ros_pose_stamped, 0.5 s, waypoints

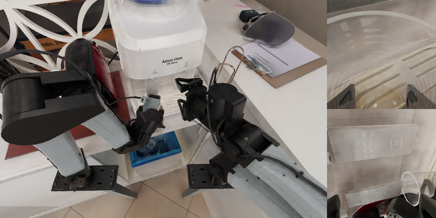R 226 -97 199, 84 47 -28, -24 -13 -96, 82. L 268 -5 49, 91 -20 -37, -22 -98 -1, 53. Camera -89 -38 571, 55 -1 -83, -1 -100 0
right_pose: {position: {x: 0.2260, y: -0.0967, z: 0.1994}, orientation: {x: -0.688, y: 0.405, z: -0.303, w: 0.520}}
right_gripper: {position: 0.0817}
left_pose: {position: {x: 0.2676, y: -0.0049, z: 0.0494}, orientation: {x: 0.821, y: -0.094, z: 0.560, w: 0.058}}
left_gripper: {position: 0.0525}

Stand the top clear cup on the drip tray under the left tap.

right_pose: {position: {x: 0.2260, y: -0.0966, z: 0.1996}, orientation: {x: -0.688, y: 0.405, z: -0.303, w: 0.521}}
right_gripper: {position: 0.0206}
left_pose: {position: {x: 0.2673, y: -0.0034, z: 0.0485}, orientation: {x: 0.821, y: -0.096, z: 0.559, w: 0.057}}
left_gripper: {position: 0.0725}
